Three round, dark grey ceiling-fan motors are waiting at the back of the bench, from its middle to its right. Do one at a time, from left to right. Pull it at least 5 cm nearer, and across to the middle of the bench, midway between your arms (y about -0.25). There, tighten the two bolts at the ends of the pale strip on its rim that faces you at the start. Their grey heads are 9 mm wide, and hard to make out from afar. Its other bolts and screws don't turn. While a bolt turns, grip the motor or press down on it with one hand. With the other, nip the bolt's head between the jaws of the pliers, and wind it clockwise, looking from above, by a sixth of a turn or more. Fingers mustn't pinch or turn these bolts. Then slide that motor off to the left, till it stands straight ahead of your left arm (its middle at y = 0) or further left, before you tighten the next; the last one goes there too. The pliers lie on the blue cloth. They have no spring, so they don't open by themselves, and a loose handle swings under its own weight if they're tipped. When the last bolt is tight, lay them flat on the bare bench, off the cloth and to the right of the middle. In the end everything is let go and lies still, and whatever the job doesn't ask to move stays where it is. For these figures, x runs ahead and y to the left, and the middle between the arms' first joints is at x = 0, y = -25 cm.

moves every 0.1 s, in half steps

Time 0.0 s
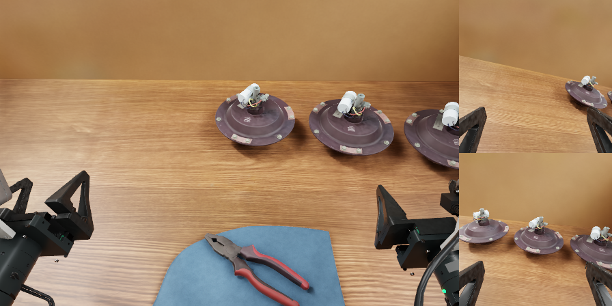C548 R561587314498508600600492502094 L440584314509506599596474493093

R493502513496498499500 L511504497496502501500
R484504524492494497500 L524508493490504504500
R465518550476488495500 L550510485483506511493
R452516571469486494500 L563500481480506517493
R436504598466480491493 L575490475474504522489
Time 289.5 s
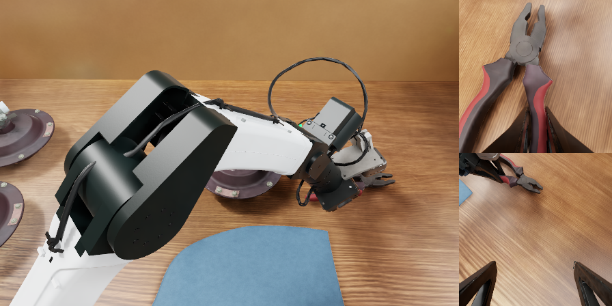C548 R605594312464579549580500560071 L555630340557580519530502405016

L489524486494500506500
L489524486494500506500
L489522486494500506500
L489522486496500504518
L490518490496500504518
L492514491497500503511
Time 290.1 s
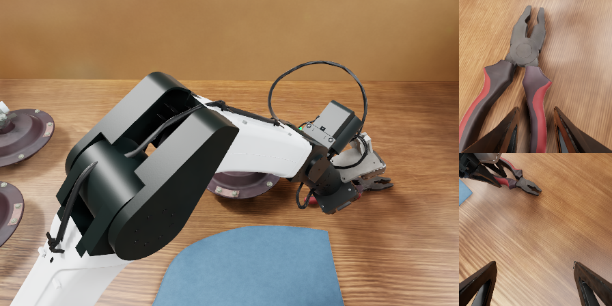C548 R605594312464579549580500560071 L555631339557580519530501405032

L490512493
L492510494
L494508494
L494500494497500503514
L496492496497500503514
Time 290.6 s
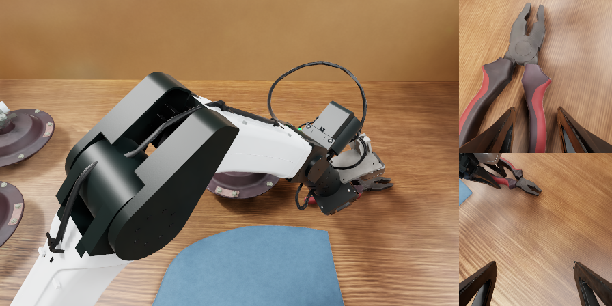C548 R605594312464579549580500560071 L554632339556580518530501405043

L499472499497500503507
L501452501
L506434506
L513420510504500493500
L511410517507494490500
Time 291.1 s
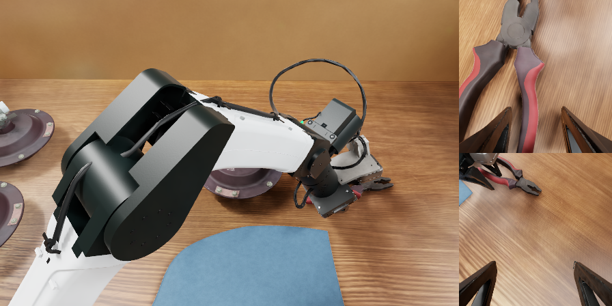C548 R605594312464579549580500560071 L551631336551585513530497405046

L511400523510488487500
L499374528512474486500
L485356528513460488500
L464350526510444490500
L451356525509432492500
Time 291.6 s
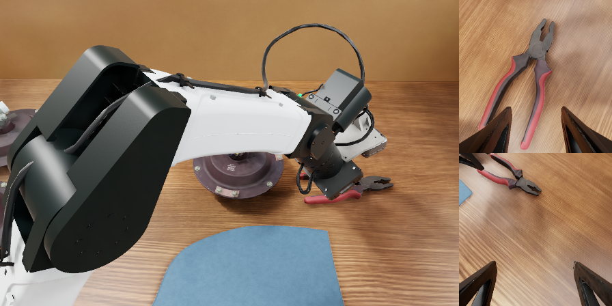C548 R605594312464579549580500560071 L548614338549583525547499412046

L443380527507420493500
L437404527506414494500
L434432527507408496508
L430450528507404496508
L430456528509402495507
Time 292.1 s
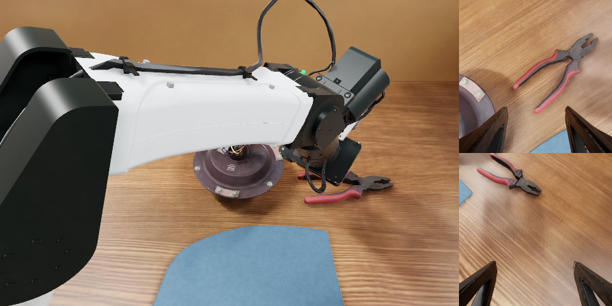C548 R605594312464579549580500560071 L537605339528585545583502444054

L429454530511400492500
L431446533516400490506
L438438537520400489505
L448438541523400486506
L450454540521400488500
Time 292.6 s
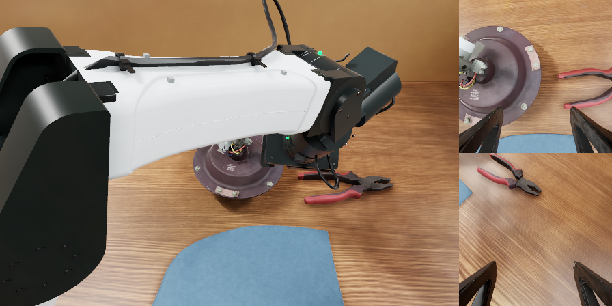C548 R605594312464579549580500560071 L522600339494585553600507499063

L447474534519400490506
L450478534521402491505
L457476536524410488505
L463476536526418486500
L468478536524434488500
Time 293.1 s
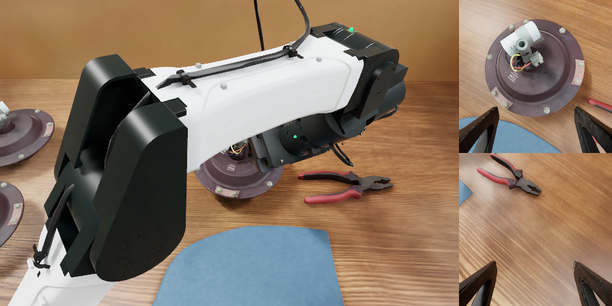C548 R605594312464579549580500560071 L514599340466583545587510549070

L475482535521448491500
L485486531519468493500
L492488527516480493500
L494488523513488496500
L492488524511492497500
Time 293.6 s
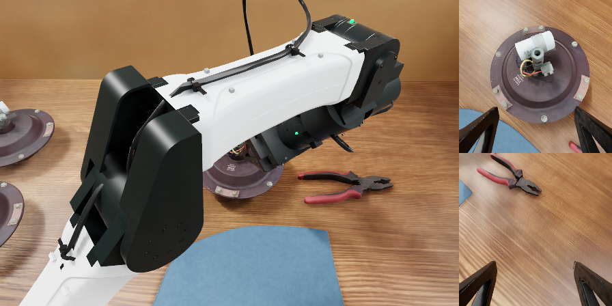C548 R605594312464579549580500560071 L512598341461582543578504562070

L492488524510494499500
L491488522510496502500
L493490518507496502500
L497496511
L500500506
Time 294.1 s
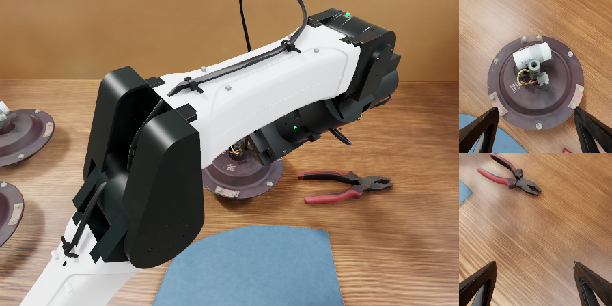C548 R605594312464579549580500560071 L511597344461580545576501564070

hold
hold
hold
hold
hold
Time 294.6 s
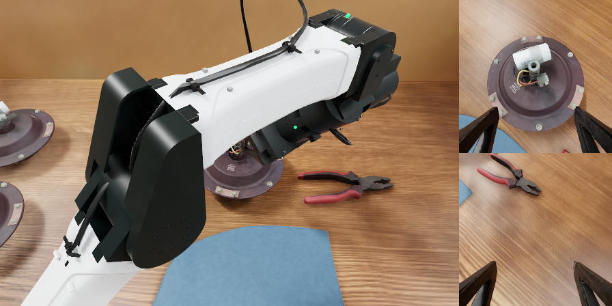C548 R605594312464579549580500560071 L511597344460580545576502565070

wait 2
L496512504500498500500
L491522508500496500500
L478544515500490500500
L470564523500486503500
L464564523499484504500
L464560523499484504500
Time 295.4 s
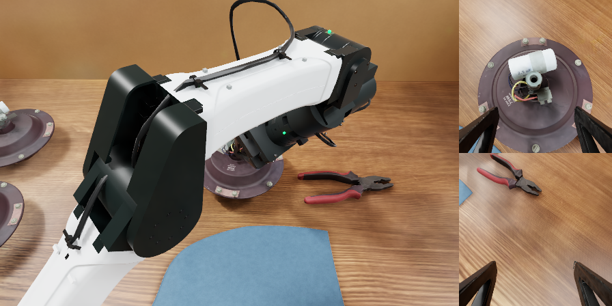C548 R605594312464579549580500560071 L507604349458580543571500570070

L469554519497486503500
L473548515497488503500
L477540511499490501500
L480534508499492501500
L483528505497494503500
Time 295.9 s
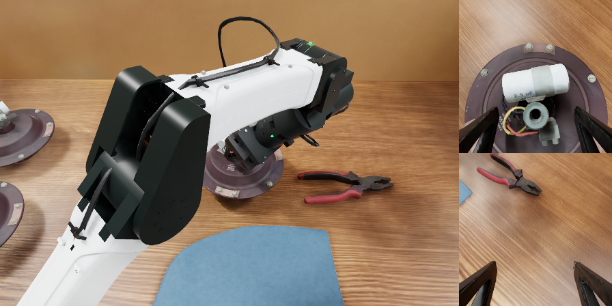C548 R605594312464579549580500560071 L503611353455580540566500575070

L486524503
L492520500
L496514499
L497512497
L499512496
L499512496
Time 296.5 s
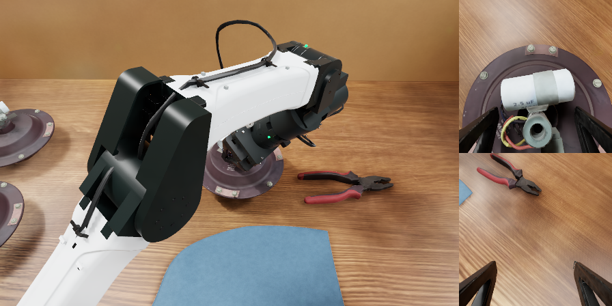C548 R605594312464579549580500560072 L502612354454580539565501576070

L499512496
L496510496
L497508497
L500504497
hold
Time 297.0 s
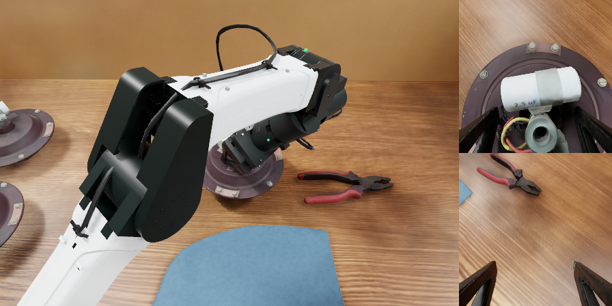C548 R605594312464579549580500560072 L501613354453580538565502576070

hold
L500500500500500500460
L500500500500500500460
L500500500500500500460
L499500496499500501462
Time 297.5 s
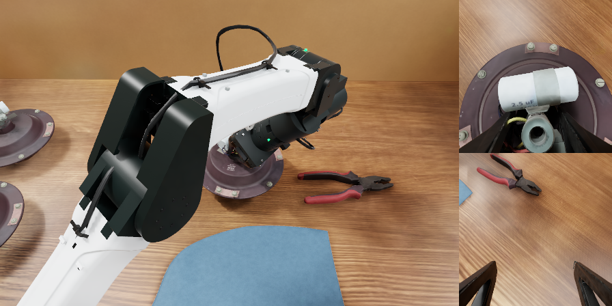C548 R605594312464579549580500560072 L502613354453580539565501576039

L499500499500500500462
L500500500500500500462
L493470507507500502490
L490440518518498502490
L480412528527498502490
L467382538535498502490
L455384537535498502490
L443386536534496503490
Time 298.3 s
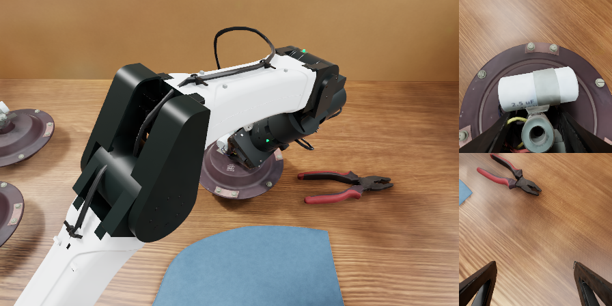C548 R605594312464579549580500560072 L501613354455580540565499576039

L423388538531496506490
L407390542532494508490
L387392545531494509490
L375392543530492510490
L370392541528494512490
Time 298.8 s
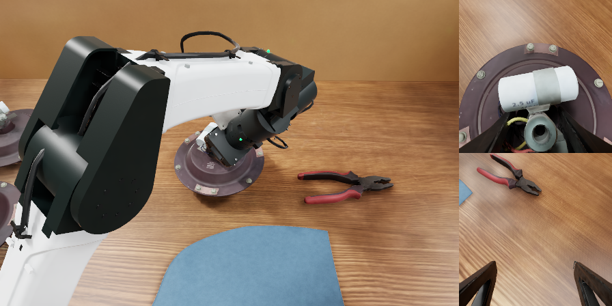C548 R605594312464579549580500560072 L489613355455580541564497577039

L373392539527494513490
L378392534527496513490
L385392533527498513490
L385390530527498513490
L382390530527496513490
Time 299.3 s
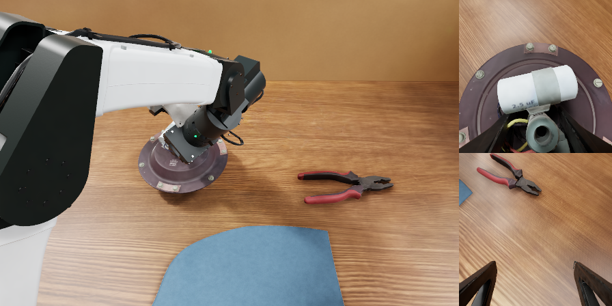C548 R605594312464580549580500560072 L472613357454579540563497578039

L379390530527496516490
L378390532527496516490
L376390530528496518490
L376388530528494518490
L378388529527494519490
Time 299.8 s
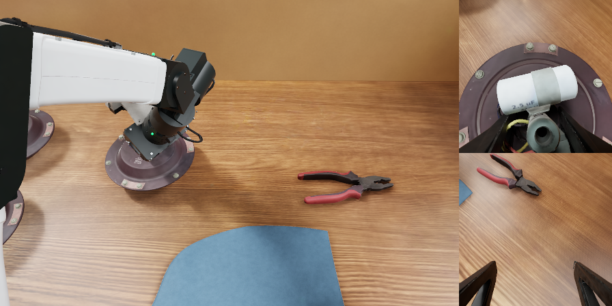C548 R605594312464580549580500560072 L454614358454579540563497578039

L379388527527494519490
L379386527527494519490
L378386526527494519490
L385384525527494519490
L389382523527494519490
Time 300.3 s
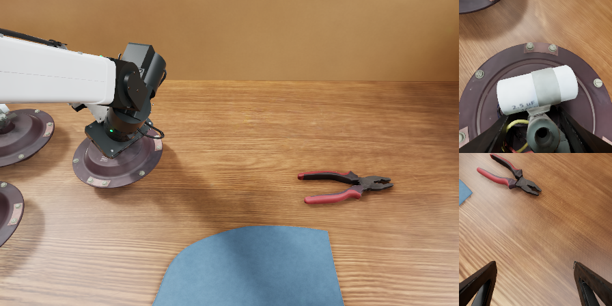C548 R605594312464580549580500560072 L437614360454580539562497578039

L405382522527494519490
L415382524528496520490
L430380526529494519490
L439380523529494519490
L453402517524496516490
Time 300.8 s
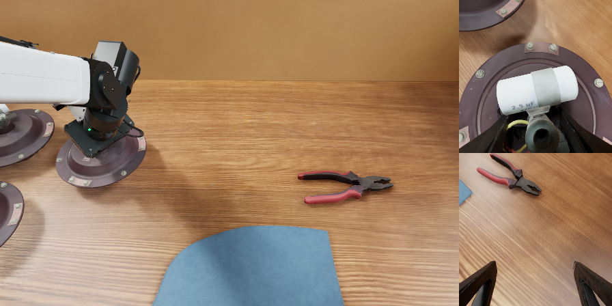C548 R605594312464580549580500560072 L430614360455580539563498577039

L464422512518496513490
L472442505513498510490
L477462500505500509490
L483480491500502506490
L489500486494504503490
L489498486494504503490
L489498486496504504490
L489498486496504504490
L489498486494504503490
L488498487494502503490
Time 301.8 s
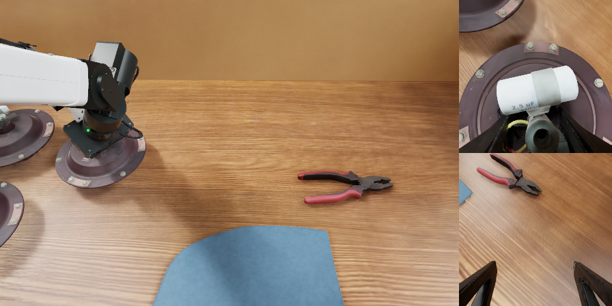C548 R605594312464580549580500560072 L430614360455580540564498577039

L488498487494502503490
L489496488
L490496490
L489496491
L494498494499500501514
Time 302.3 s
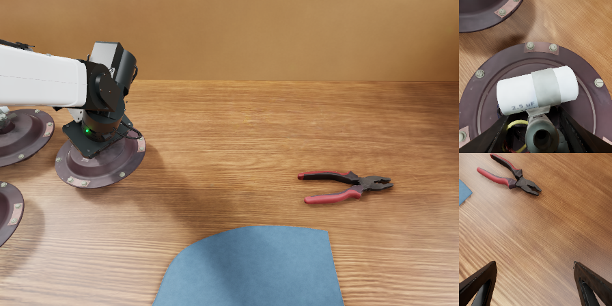C548 R605594312464580549580500560072 L430614360456580540565498576039

L500500500500500500508
L499500499500500500522
L503498503501498499514
L504498504503500497508
L510498507
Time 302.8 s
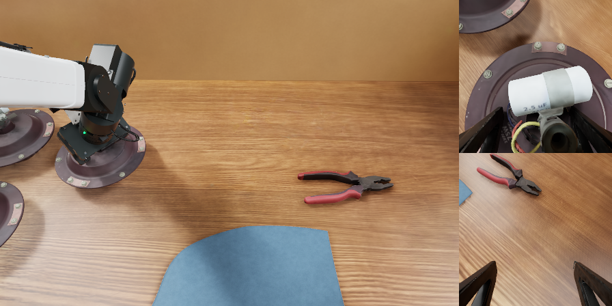C548 R605594312464580549580500560072 L428614358454580538565501576061

L510498507
L510498507
L514490503501502496511
L518482499501504496511
L530464491504508496505
L541446485506514494500
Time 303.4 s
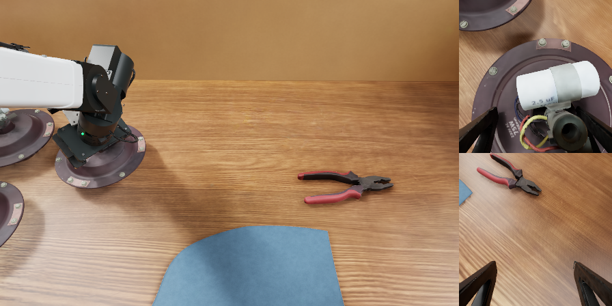C548 R605594312464580549580500560072 L429614356454581536565503576072

L553420480507518496500
L560400479510522496500
L555408485513518496500
L545426490513510496500
L547434480510506496500
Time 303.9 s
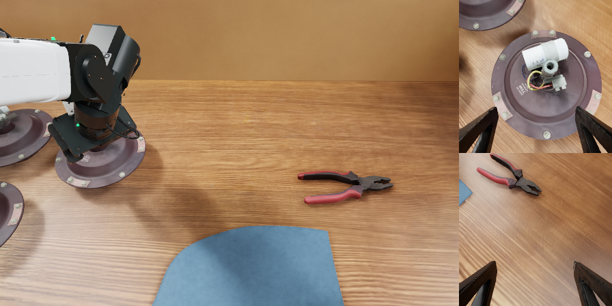C548 R605594312464580549580500560072 L436602348459582539573504569072

L553426471510502496500
L550418480516500496500
L541418494521496496500
L525430512523494495500
L518444519521494496500
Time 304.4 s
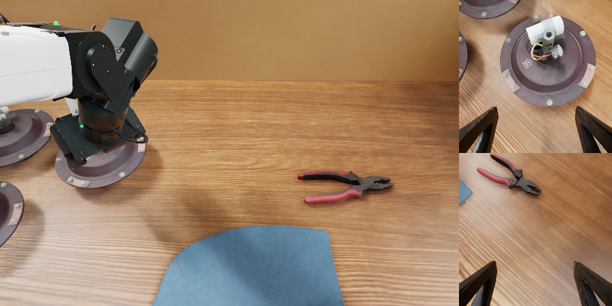C548 R605594312464580549580500560072 L443596341460583538574506567072

L512450521521494496500
L512452521518496496500
L512454521518498496500
L512454521518498496500
L511460517516498499500
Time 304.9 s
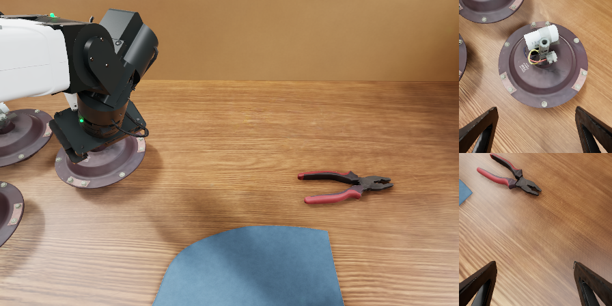C548 R605594312464580549580500560072 L444593342460582541573502568072

L507474513510498499500
L503490506
hold
hold
hold
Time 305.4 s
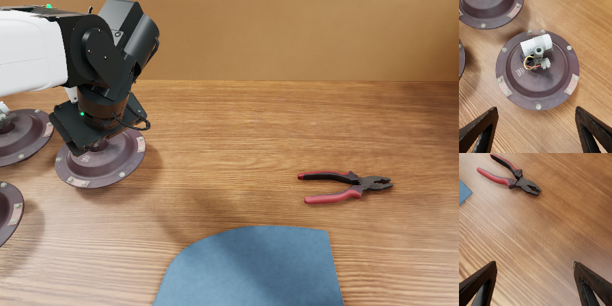C548 R605594312464580549580500560072 L444590343460580544573499569072

hold
hold
hold
hold
hold
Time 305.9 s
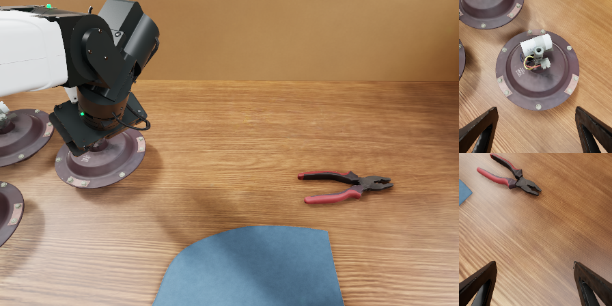C548 R605594312464580549580500560072 L444590343460580544573499569072

hold
hold
hold
hold
hold
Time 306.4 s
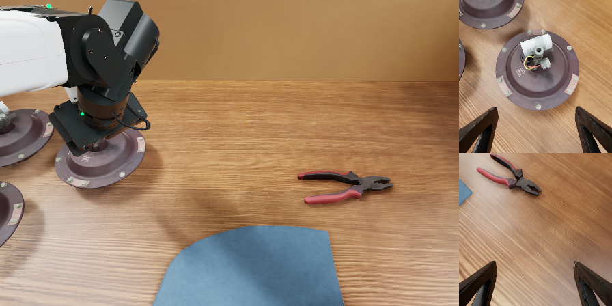C548 R605594312464580549580500560072 L444590343460580544573499569072

done
